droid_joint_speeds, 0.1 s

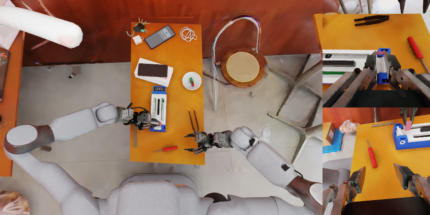R joints 57 0 -118 121 41 -1 -45, 278 -150 82, 2 75 -67, 100 -3 0, 59. L joints -35 -44 96 -106 -63 0 27, 377 -19 80, -4 -78 -63, -100 5 0, 16. Camera 118 -30 1391, 25 0 -97, -1 -100 0

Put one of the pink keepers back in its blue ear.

[0.00, 0.00, 0.00, 0.00, 0.00, 0.00, 0.00, 0.32, 0.12, 0.00, 0.00, -0.01, 0.04, -0.11, -0.08, 1.00]
